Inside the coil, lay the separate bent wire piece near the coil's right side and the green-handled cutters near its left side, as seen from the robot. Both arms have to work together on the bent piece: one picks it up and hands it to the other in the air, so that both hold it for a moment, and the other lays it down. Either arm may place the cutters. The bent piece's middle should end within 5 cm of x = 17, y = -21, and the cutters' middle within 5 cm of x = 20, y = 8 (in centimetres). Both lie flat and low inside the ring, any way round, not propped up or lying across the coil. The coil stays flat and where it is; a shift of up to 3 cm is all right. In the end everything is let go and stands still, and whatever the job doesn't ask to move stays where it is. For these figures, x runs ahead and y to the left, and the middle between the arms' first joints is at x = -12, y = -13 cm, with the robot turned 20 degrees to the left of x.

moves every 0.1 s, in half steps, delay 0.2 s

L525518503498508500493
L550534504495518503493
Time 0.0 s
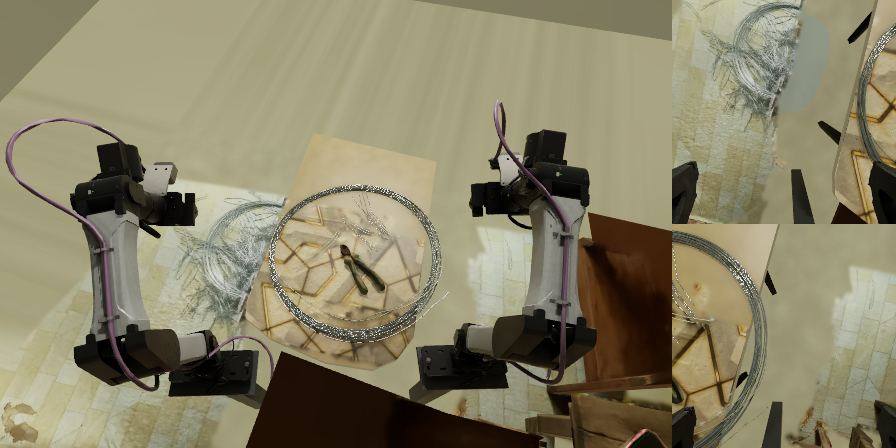C558 R585667369499588547600501500090 L406666366499588547600501500090

L569548506493524504500
L546530505496514503500
L540526508501512504494
L545530511501514504494
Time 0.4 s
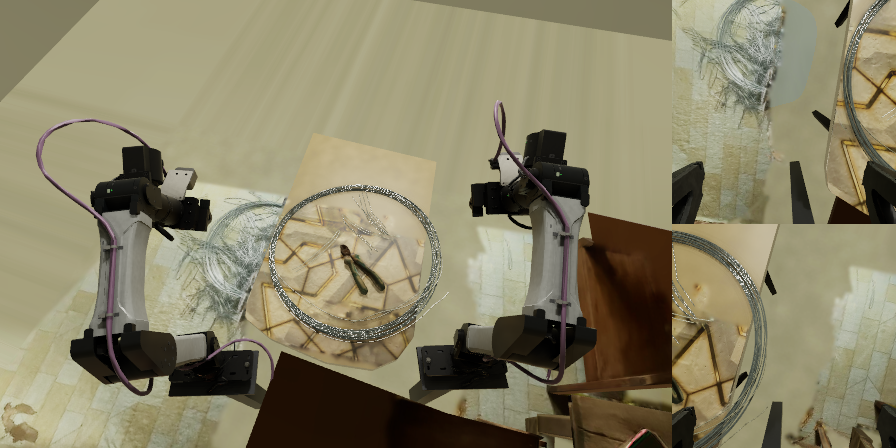C558 R585667369499588547600501500090 L416673367505591541599501486083

L561544510499520504500
L545530509499514504500
L543532512499512504493
L548536515499514504493
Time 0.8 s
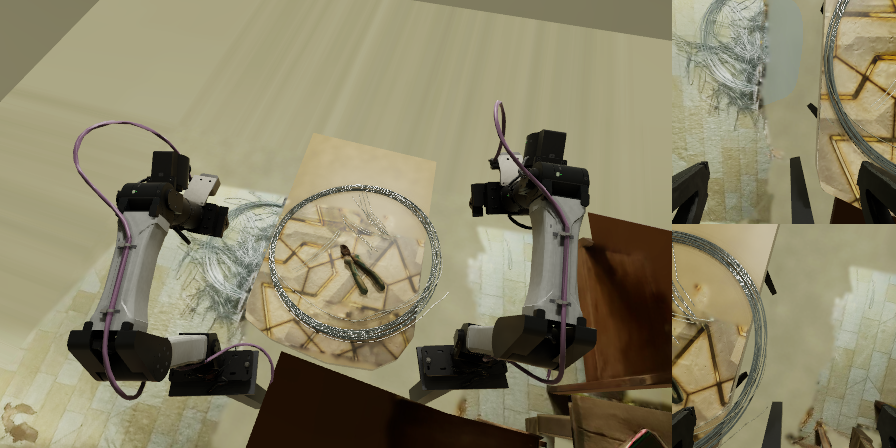C558 R585667369499588547600501500090 L425679367508592538597502475078

L560552514495520505500
L543542512496514503500
L542540514496512503493
L548542515497514505493
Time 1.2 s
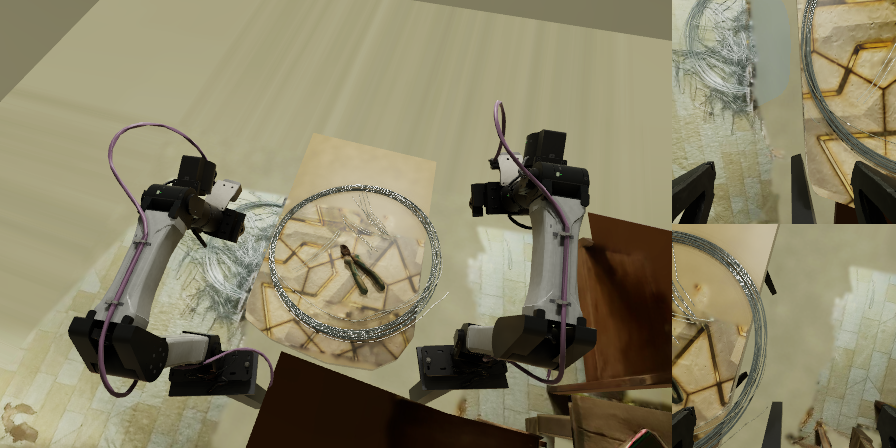C558 R585667369499588547600501500090 L434685367510593534594502465071

L562554516495520505500
L547544511496516503500
L543544512496514503494
L548544513498516502494
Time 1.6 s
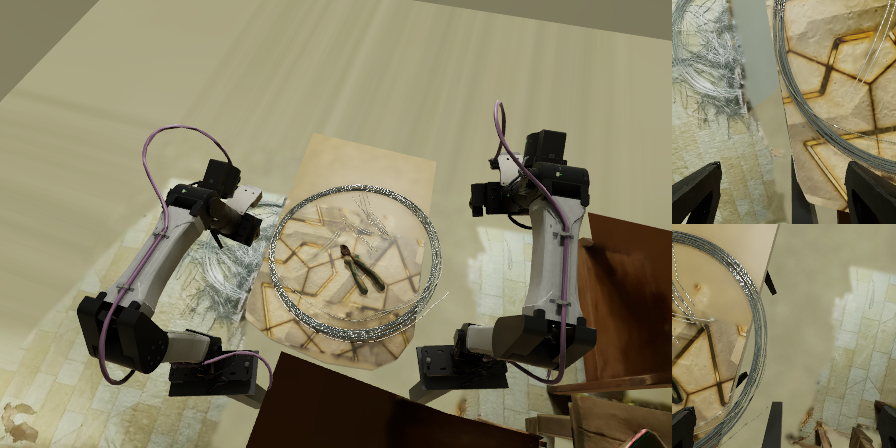C558 R585667369499588547600501500090 L443692368512595530589503455065

L562556514495522505500
L547546509495518503500
L545546511496516503493
L549548510496520503493
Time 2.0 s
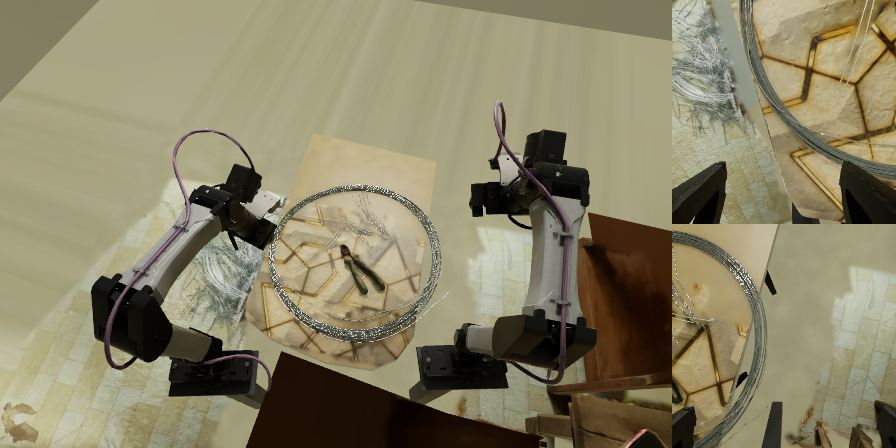C558 R585667369499588547600501500090 L451700369514596526585502447059

L559562510495524505500
L546550505495520505500
L542552506495520503493
L544552507495522503493
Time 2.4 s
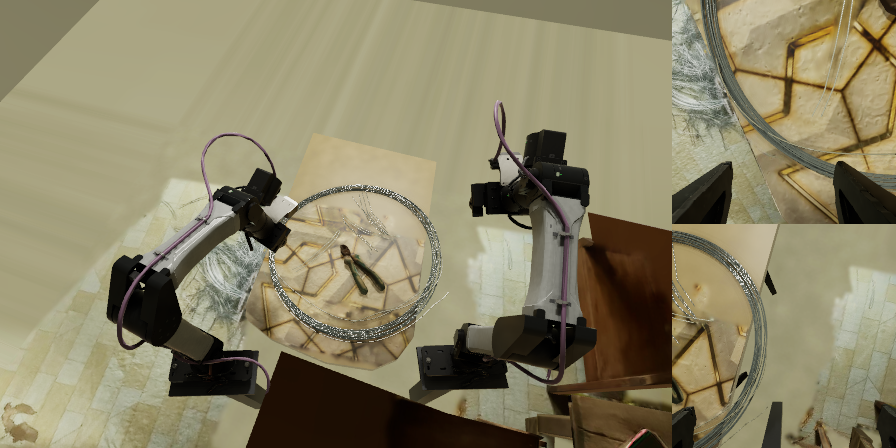C558 R585667369499588547600501500090 L459707371514597522579502439053

L553562508495526503500
L546552503494522501500
L539542502496520499493
L529536504498516498493
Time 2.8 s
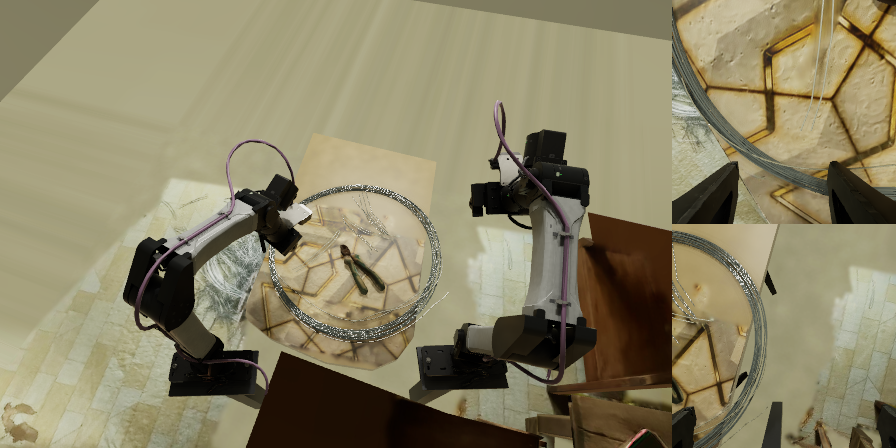C558 R585667369499588547600501500090 L465716371513598517572502431046

L529538502496516501500
L524538499494514501500
L522532498494514499500
L518524498496512499500
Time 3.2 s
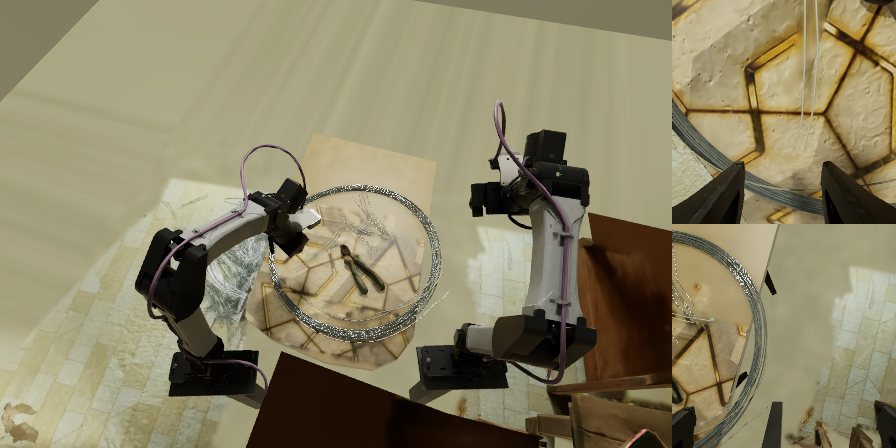C558 R585667369499588547600501500090 L468721372514598515568502427040

L518520498498510498500
L518520498496510499500
L518522496496510499500
L516524497494510499500
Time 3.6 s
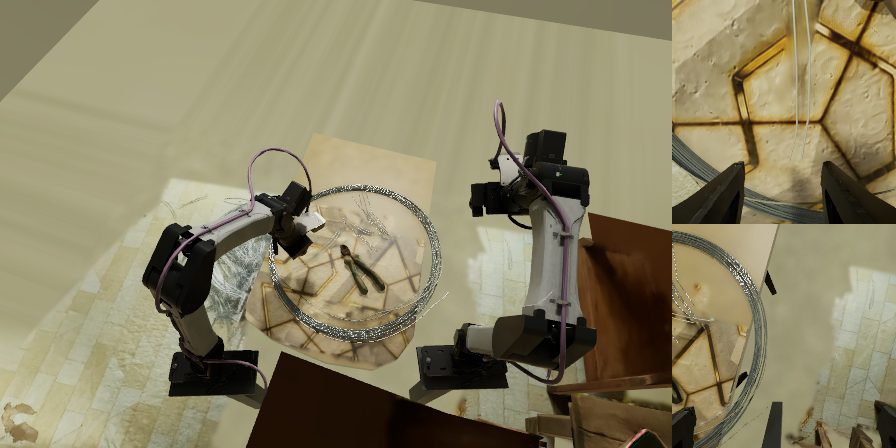C558 R585667369499588547600501500090 L470723373514598514565502424040

L514516497496508499500
L512510498498506498500
L510504498
L508504498
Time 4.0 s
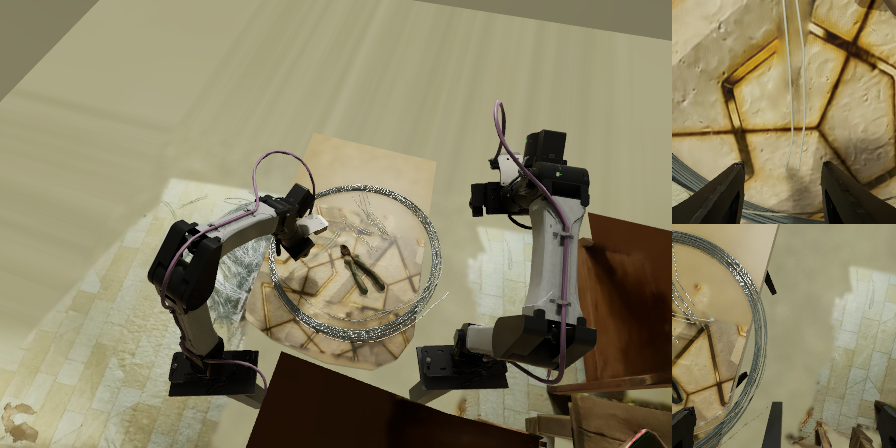C558 R585667369499588547600501500090 L471726372514598513563501422040

L505504497
L505504497
L505504497
L505504497
